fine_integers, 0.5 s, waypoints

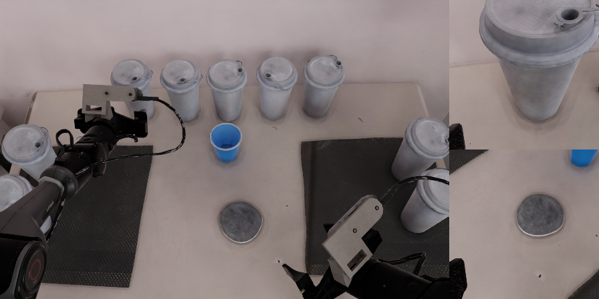R 197 -132 203, 56 51 -65, 67 -74 0, 93. L 534 226 115, 81 -8 -58, -10 -100 0, 93. Camera -2 -14 848, 52 2 -86, -1 -100 -3
19695,-13173,20349,-24368,-9323,-11201,9258,53447,22610,11520,27478,-1375,14195,9270

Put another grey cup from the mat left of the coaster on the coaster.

19696,-13178,20364,-24364,-9342,-11210,9380,33401,28039,11659,28392,3340,15760,9380
